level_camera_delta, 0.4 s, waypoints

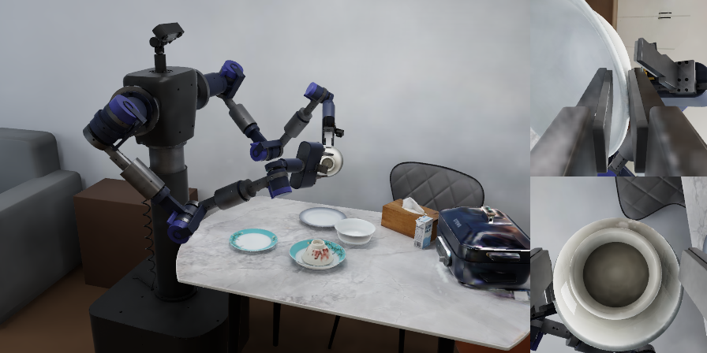R 218 566 1674, 62 24 75, -25 96 -11, 69. L 231 522 1746, -9 39 -92, -6 -92 -38, 8. Camera 907, 0 34 94, 100 0 0

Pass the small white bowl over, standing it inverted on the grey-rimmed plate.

R500501502500500500458 L500500500500500500492
